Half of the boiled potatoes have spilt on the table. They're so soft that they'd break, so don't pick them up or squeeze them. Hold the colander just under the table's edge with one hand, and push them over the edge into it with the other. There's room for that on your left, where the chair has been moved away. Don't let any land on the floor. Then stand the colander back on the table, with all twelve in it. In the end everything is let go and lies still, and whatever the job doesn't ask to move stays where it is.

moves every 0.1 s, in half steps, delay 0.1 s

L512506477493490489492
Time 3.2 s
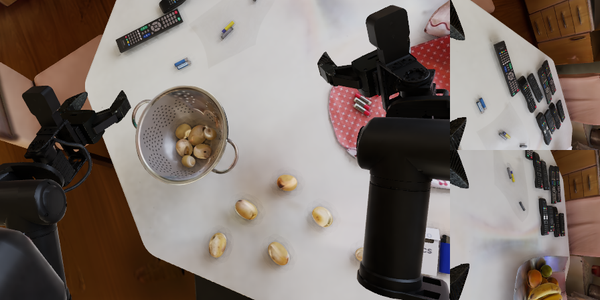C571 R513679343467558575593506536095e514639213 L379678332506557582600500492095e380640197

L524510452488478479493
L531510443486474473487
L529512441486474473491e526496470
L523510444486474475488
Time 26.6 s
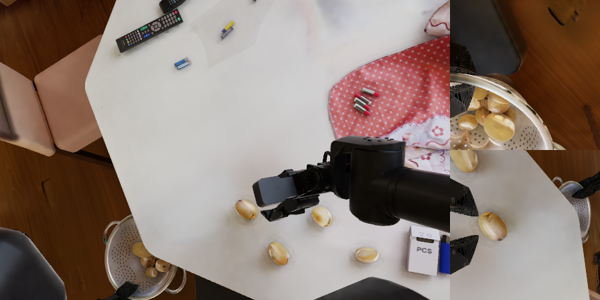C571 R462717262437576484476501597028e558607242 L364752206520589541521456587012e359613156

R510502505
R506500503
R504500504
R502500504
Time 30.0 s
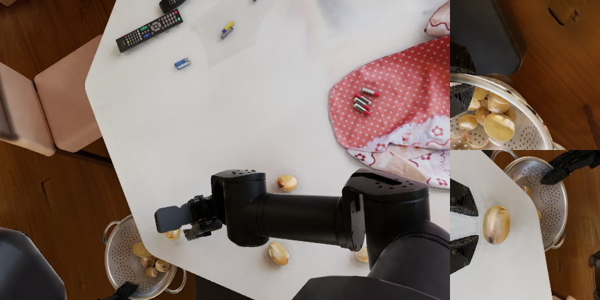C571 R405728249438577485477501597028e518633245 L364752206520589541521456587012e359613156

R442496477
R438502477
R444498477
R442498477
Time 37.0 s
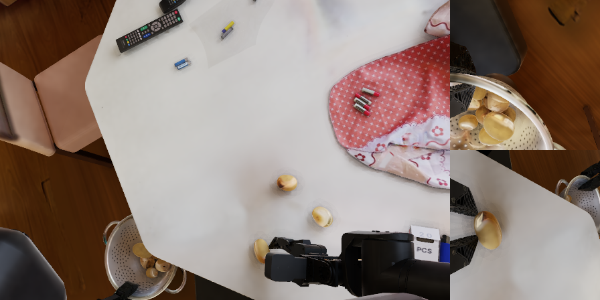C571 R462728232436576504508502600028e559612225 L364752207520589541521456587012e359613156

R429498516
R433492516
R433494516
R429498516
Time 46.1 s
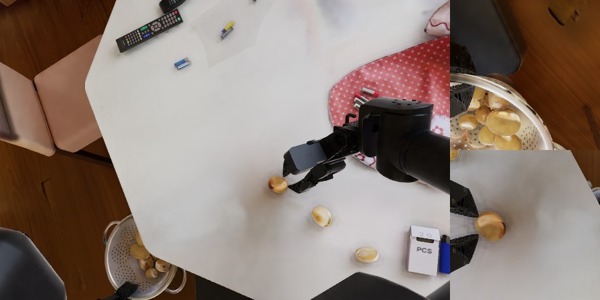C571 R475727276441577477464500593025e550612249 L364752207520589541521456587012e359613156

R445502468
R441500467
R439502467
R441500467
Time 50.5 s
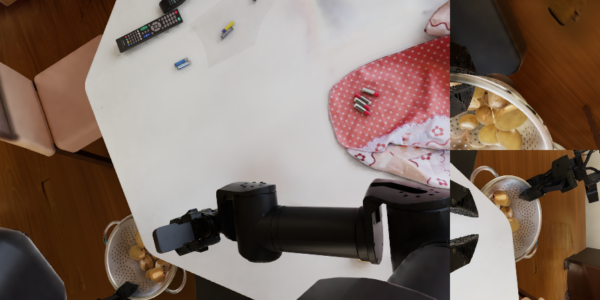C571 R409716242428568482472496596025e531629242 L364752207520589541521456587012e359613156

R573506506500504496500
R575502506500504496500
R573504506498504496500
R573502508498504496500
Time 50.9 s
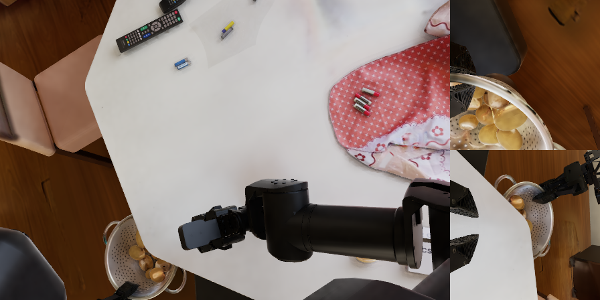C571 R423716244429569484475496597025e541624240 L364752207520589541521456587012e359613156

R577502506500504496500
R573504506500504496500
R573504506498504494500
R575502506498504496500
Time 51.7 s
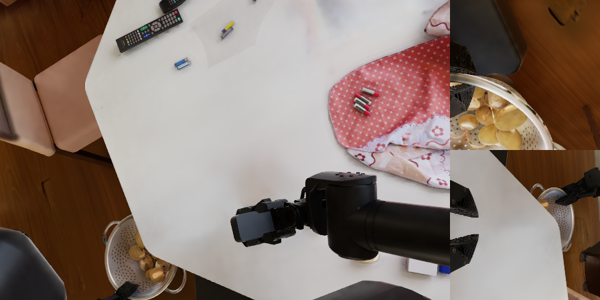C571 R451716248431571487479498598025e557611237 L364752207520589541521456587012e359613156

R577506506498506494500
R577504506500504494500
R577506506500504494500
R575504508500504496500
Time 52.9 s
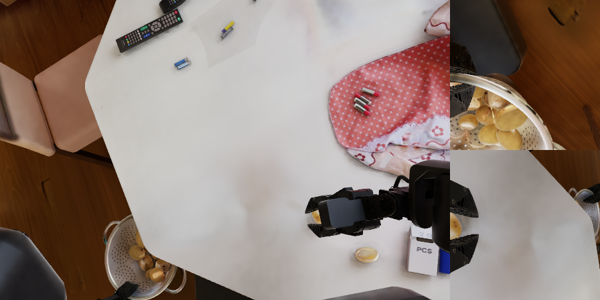C571 R495716254436576491486500599025e569593232 L364752207520589541521456587012e359613156

R546504502
R536502501
R536500501500502498500
R538504503
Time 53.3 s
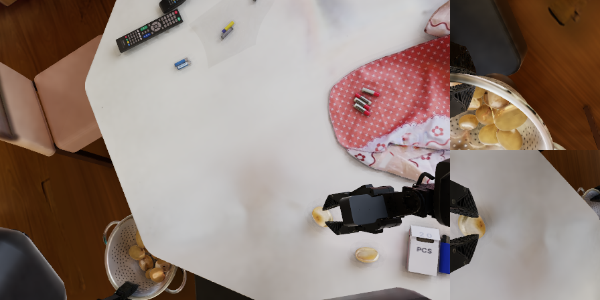C571 R501717255437577492487500599025e570591232 L364752207520589541521456587012e359613156

R530502501
R526502500498502498500
R522502498
R520502498
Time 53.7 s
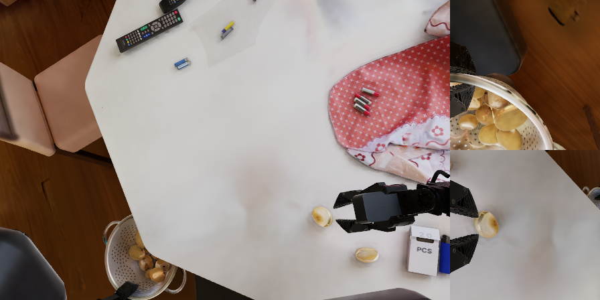C571 R506717256437577492488501599025e570590232 L364752207520589541521456587012e359613156

R518502499
R520502498500502498500
R516500497
R512500497
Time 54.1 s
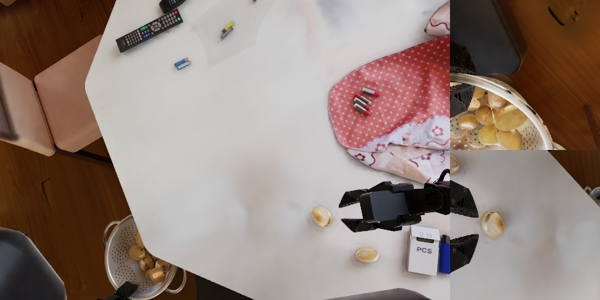C571 R508717256437578492488500599025e571590232 L364752207520589541521456587012e359613156

R506502498
R504502496
R502500496
R502500496
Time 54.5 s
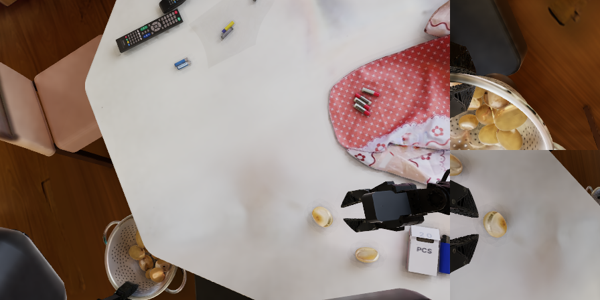C571 R509717256438578492488501599025e571590232 L364752207520589541521456587012e359613156

hold
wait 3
R492522499
R484544499
R476554496
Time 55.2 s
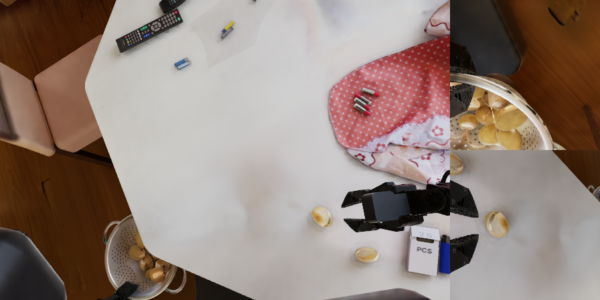C571 R508721256438578493489500599025e569593232 L364752207520589541521456587012e359613156

R475552494
R455532490
R433510488498500502500
R435498489
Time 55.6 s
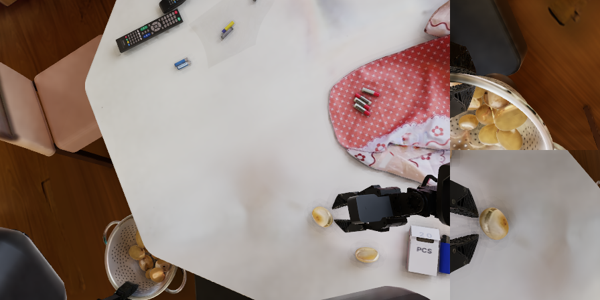C571 R500728255438578493489501599025e566600233 L364752207520589541521456587012e359613156

R437498491500500504500
R431500492500500504500
R435498489
R437498491
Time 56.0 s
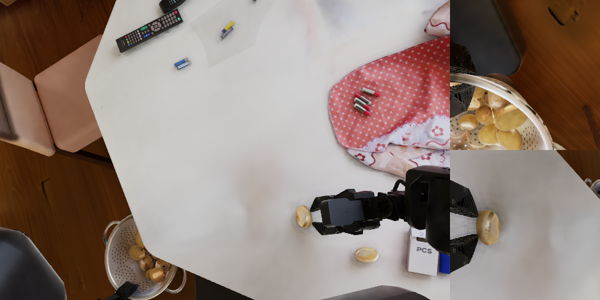C571 R488727254436577493490501599025e564603233 L364752207520589541521456587012e359613156

R431500492
R435496493
R435496493
R431498496
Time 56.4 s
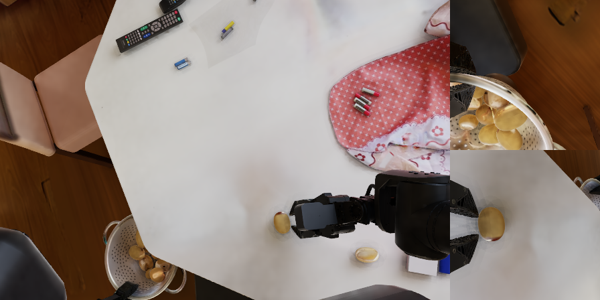C571 R477728252437577493490501599025e561606234 L364752207520589541521456587012e359613156

R433494494
R433496496
R429500494
R433494494
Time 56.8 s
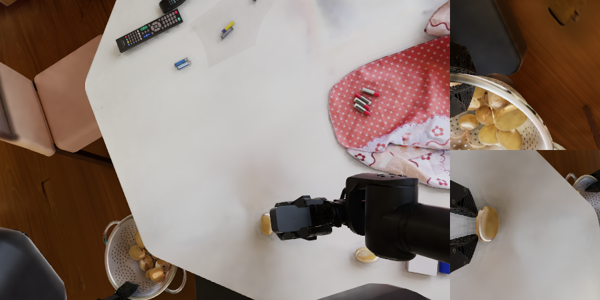C571 R464728251437577493490501599025e558611235 L364752207520589541521456587012e359613156

R435494493
R431500496
R435496495
R433494496
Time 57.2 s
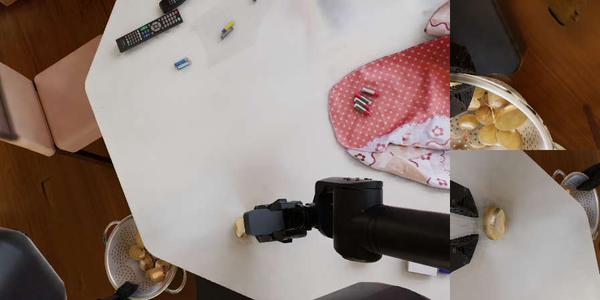C571 R452728249436577492490501599025e552616236 L364752207520589541521456587012e359613156

R429498496
R433494494
R435494493
R431498494
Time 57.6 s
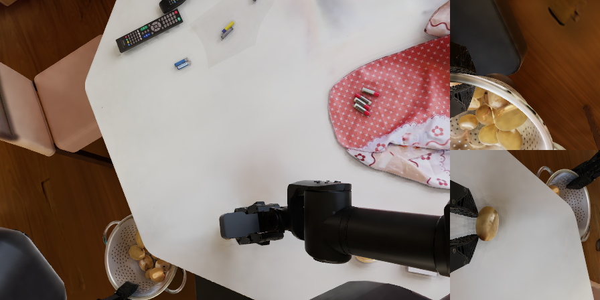C571 R441728248437577493490501599025e546622238 L364752207520589541521456587012e359613156

R433494496
R435496495
R431502496
R437496493
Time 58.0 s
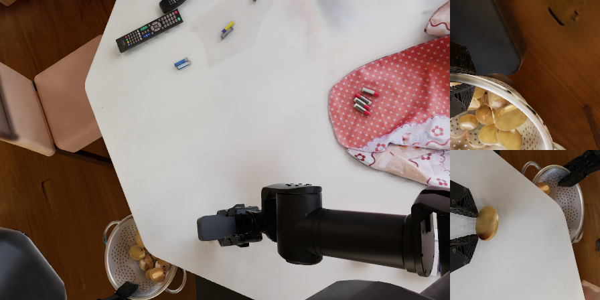C571 R428728247437577493490501599025e538627238 L364752207520589541521456587012e359613156

R435496495
R431500496
R435496495
R437496495
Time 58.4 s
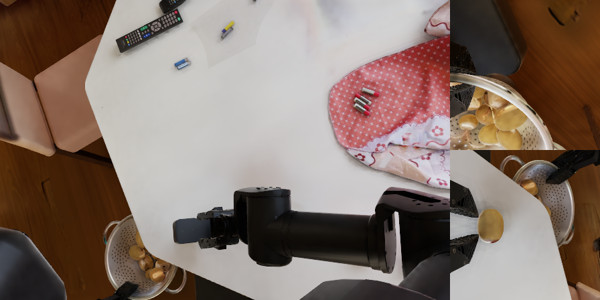C571 R415727245436576492489501599025e529631239 L364752207520589541521456587012e359613156

R433500496
R437496495
R435496495
R433502496
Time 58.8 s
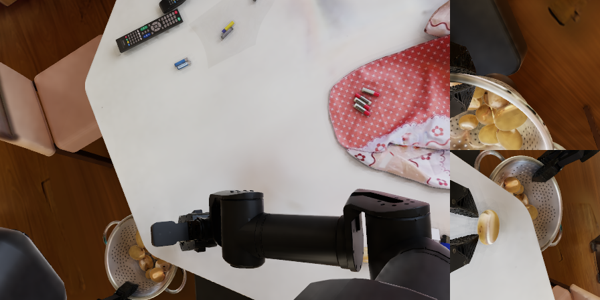C571 R405728245436577492490501599025e519635239 L364752207520589541521456587012e359613156

R437496495
R437496495
R431500496500500502500
R437496495
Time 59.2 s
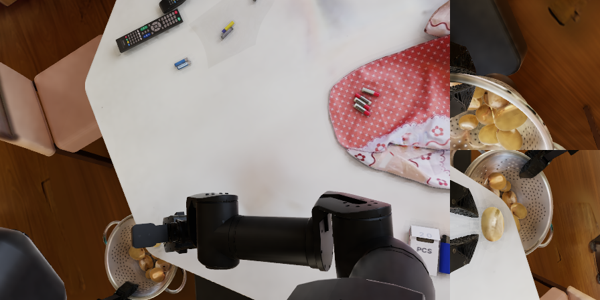C571 R392728243436576492490501599025e508637239 L364752207520589541521456587012e359613156

R437496495501500508500
R431498494503500510500
R443498491501500508500
R453496490502502520500
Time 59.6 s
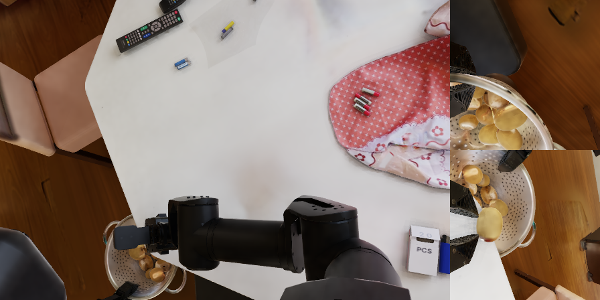C571 R378726242429570494490499600025e500638237 L364752207520589541521456587012e359613156

R457500494505506532500
R518484497501504518510
R564454501498502502510
R565456509500500500508
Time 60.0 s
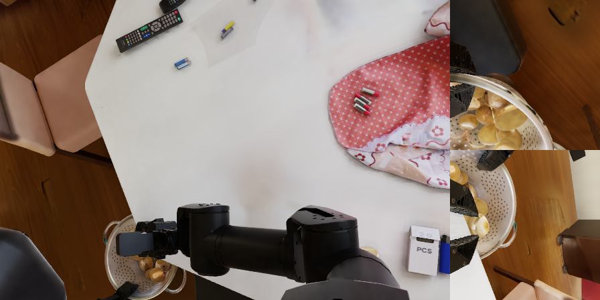C571 R380722241422563496493498600032e503638235 L364752207520589541521456587012e359613156

R547478506
R535490505
R524490504502500498500
R520494504
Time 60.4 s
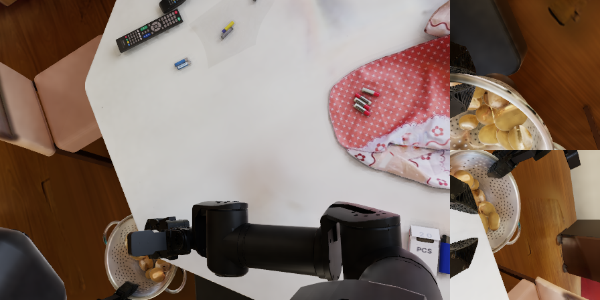C571 R388718242422563496493497600034e514637236 L364752207520589541521456587012e359613156

R514492505
R516496505
R514496505
R514496505500502498500
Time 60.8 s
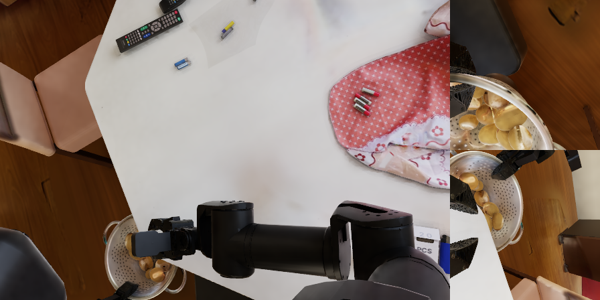C571 R391717242422563496493497600034e517636236 L364752207520589541521456587012e359613156

R512496503
R506496501
hold
hold
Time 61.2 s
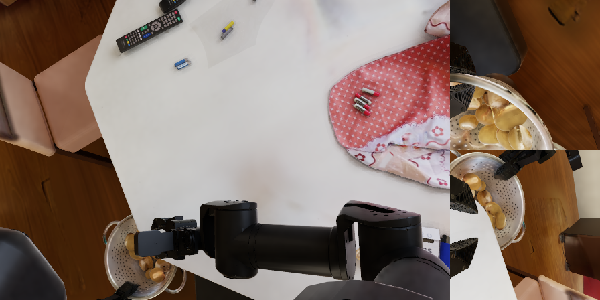C571 R392716242423563497493497600034e519636236 L364752207520589541521456587012e359613156

hold
R530500500500500498490
R560500497500502496490
R574506496500502494492
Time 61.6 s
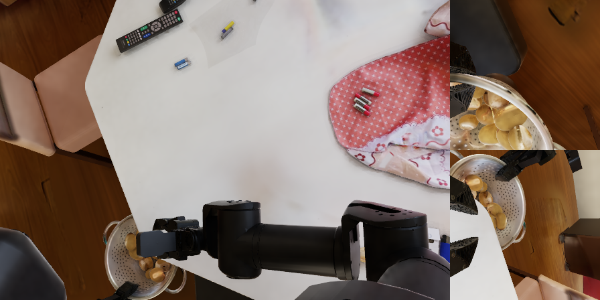C571 R399716242424565497494497600027e525634235 L364752207520589541521456587012e359613156

R574504494500502494500
R574502494500502494500
R572502494500502494500
R574502494500502494500
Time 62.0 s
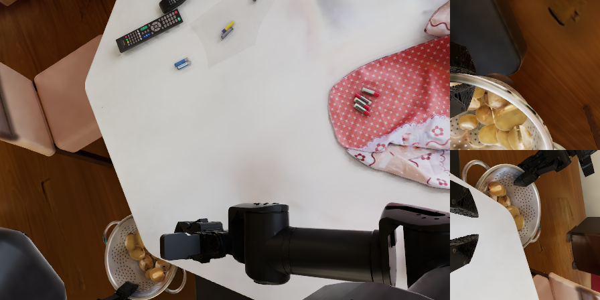C571 R412716241426567498495498600025e535630234 L364752207520589541521456587012e359613156

R576502494500502494500
R572502494498502494500
R572502492498502494500
R572500494500500494500
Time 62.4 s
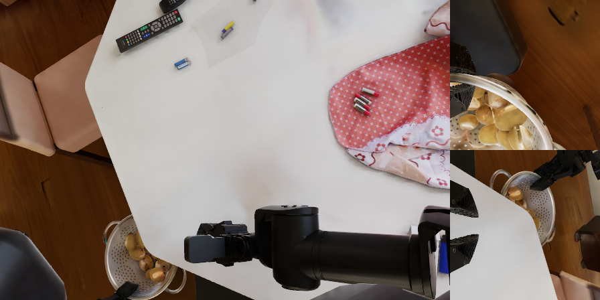C571 R426716240429570498497499600025e545624233 L364752207520589541521456587012e359613156

R572502494
R572502492500502496500
R575504490500502494500
R571502488500502494500
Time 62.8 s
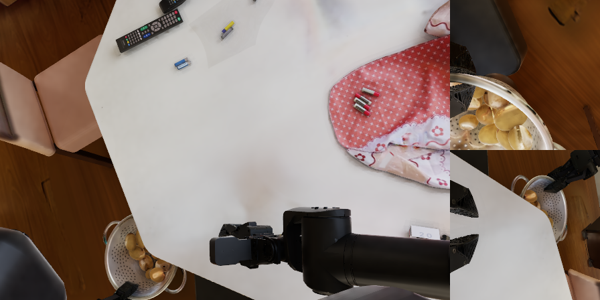C571 R441717239431572499498499600025e554617231 L364752207520589541521456587012e359613156

R572500492500502494500
R573500490498500494500
R574502492498500494500
R573502490500502494500
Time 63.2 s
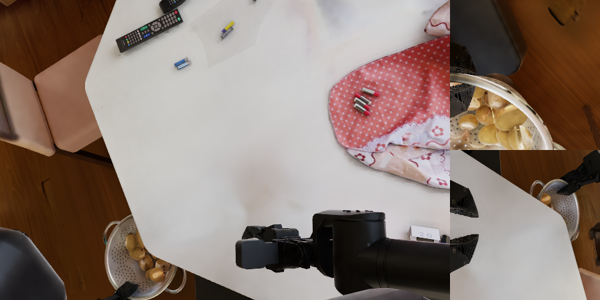C571 R455717238434575500499499600025e561608230 L364752207520589541521456587012e359613156

R573502488500502494500
R571502488498500494500
R574502492500502494500
R578504492499502492500
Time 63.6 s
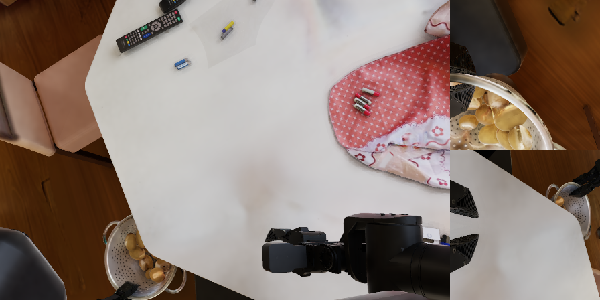C571 R469716237436577501501499600025e566600228 L364752207520589541521456587012e359613156

R575504488497500492500
R573502490500502494500
R578504492500502494500
R577506488497500492500
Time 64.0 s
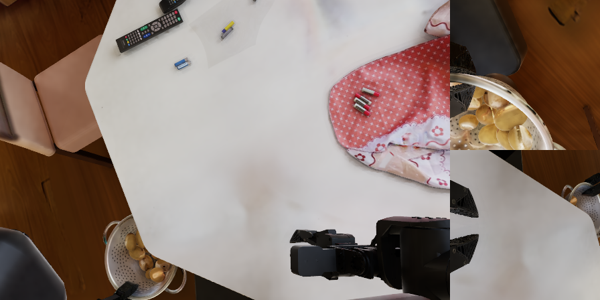C571 R483716236439579501502500600025e570593227 L364752207520589541521456587012e359613156

R576504492497500492500
R575502490500502494500
R575504490500502494500
R575504488498502494500
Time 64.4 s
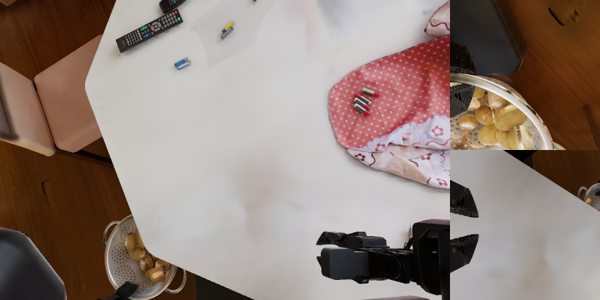C571 R499717235443582502503500600025e573585226 L364752207520589541521456587012e359613156

R577502490498502494500
R577502490499502492500
R575502490499500492500
R573502490498500494500
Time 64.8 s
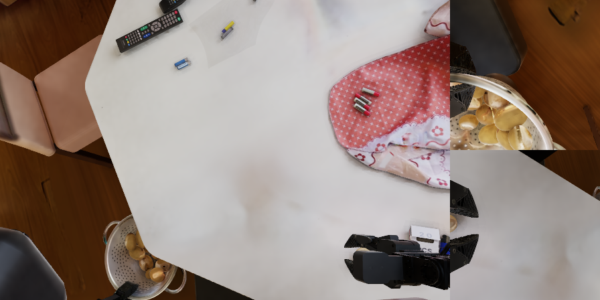C571 R512717234446584502504500600025e574581225 L364752207520589541521456587012e359613156

R569504490498502494500
R546502492
R536502493
R536500493500500498500
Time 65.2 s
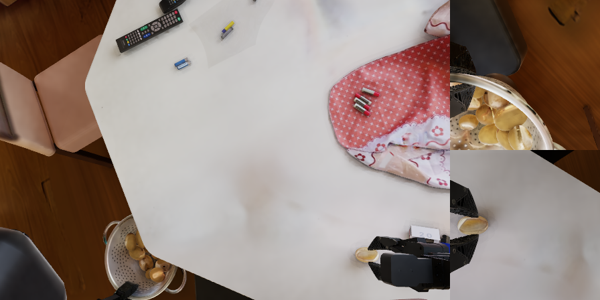C571 R522717233447585502505501600025e575578225 L364752207520589541521456587012e359613156

R538502493
R528500494500500496500
R524502494
R519502492
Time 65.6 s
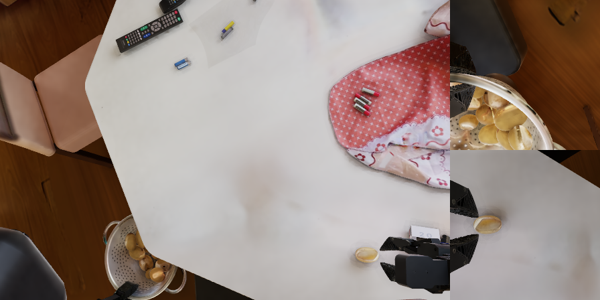C571 R528717233450586503506500600025e575577225 L364752207520589541521456587012e359613156

R518500495
R516500495
R518500495498500498500
R516502495
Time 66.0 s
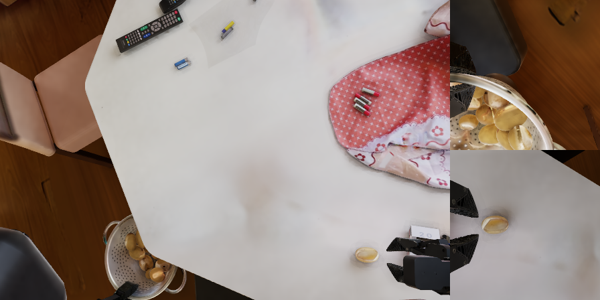C571 R531717232450587502506501600025e575577225 L364752207520589541521456587012e359613156

R510500495
R504500496
R500500496
hold
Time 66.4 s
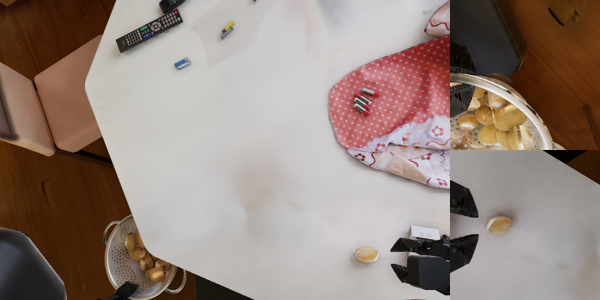C571 R532717232450587502506501600025e575577225 L364752207520589541521456587012e359613156

hold
hold
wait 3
R494522500
R486542503
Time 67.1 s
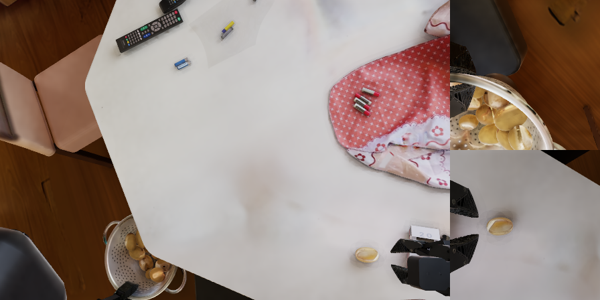C571 R532719232451587502506501600025e574579225 L364752207520589541521456587012e359613156

R478552504500500504500
R479552508
R456532508501500508500
R431510510503500512500
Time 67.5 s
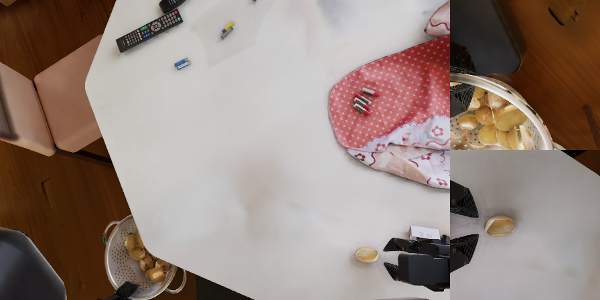C571 R525728232447585502506502600025e572588225 L364752207520589541521456587012e359613156

R439500509503500510500
R437498509501500510500
R429500512501500512500
R435500513503500512500
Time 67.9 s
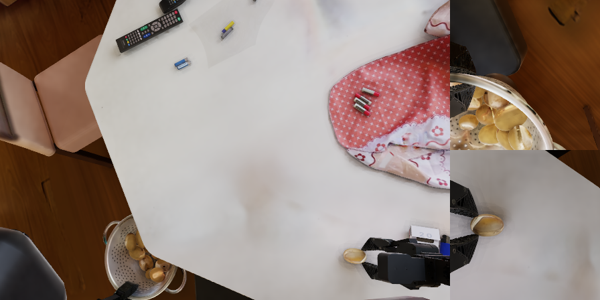C571 R513728233441581502506502600025e570593225 L364752207520589541521456587012e359613156

R435500511503500510500
R429498512503500510500
R433496512503500510500
R435498511502500506500
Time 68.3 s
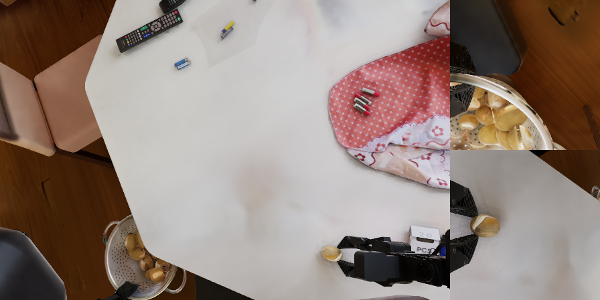C571 R502727233436577502506502600025e569596225 L364752207520589541521456587012e359613156

R431500512
R433496514
R433496514502500504500
R429498514
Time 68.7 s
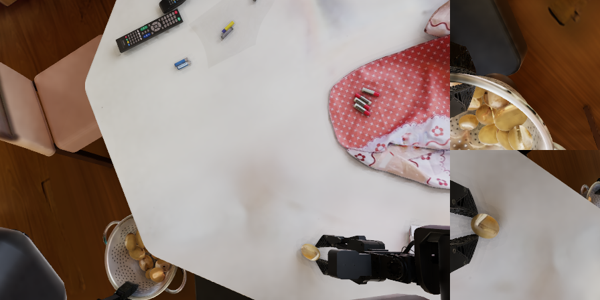C571 R491728234436577502505501600025e567600226 L364752207520589541521456587012e359613156

R433494512
R433494514
R429498514
R431494514
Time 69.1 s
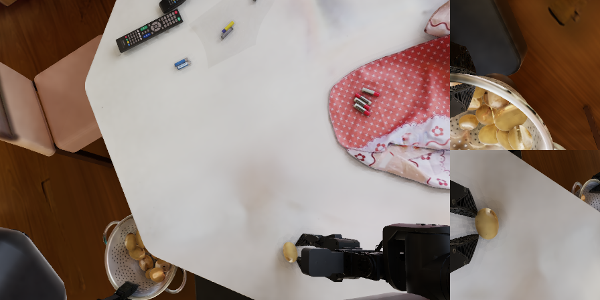C571 R476728235436577502505501600025e564605227 L364752207520589541521456587012e359613156

R431494512
R429496512
R433492512
R433494514
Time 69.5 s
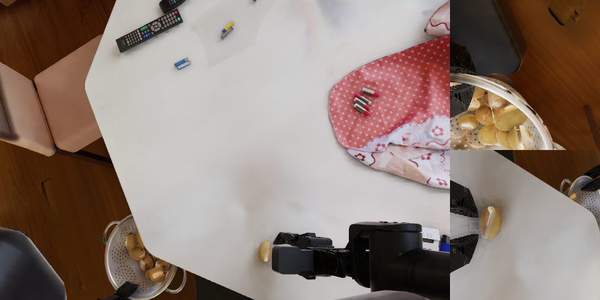C571 R465728235436577502505501600025e560610228 L364752207520589541521456587012e359613156

R429498514
R431494514
R431492512
R427496512
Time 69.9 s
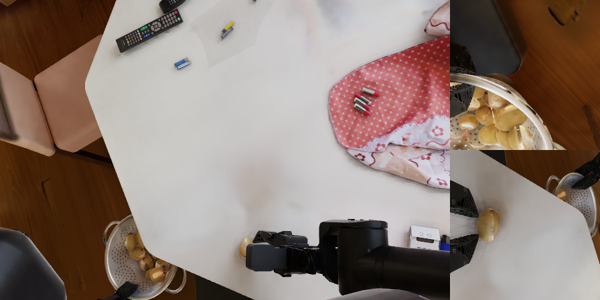C571 R453728236436577502505501600025e555616229 L364752207520589541521456587012e359613156

R431492512
R433492514
R429496514
R433494512
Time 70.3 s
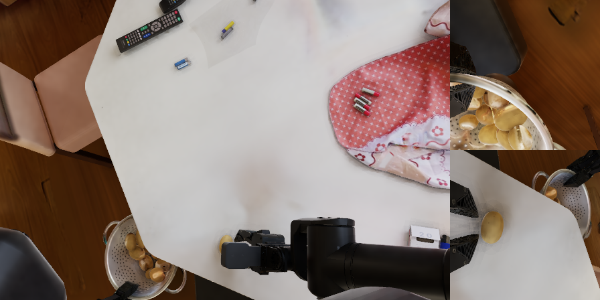C571 R438728237436577502505501600025e547623230 L364752207520589541521456587012e359613156

R435496511
R431500514
R435494513
R435494513
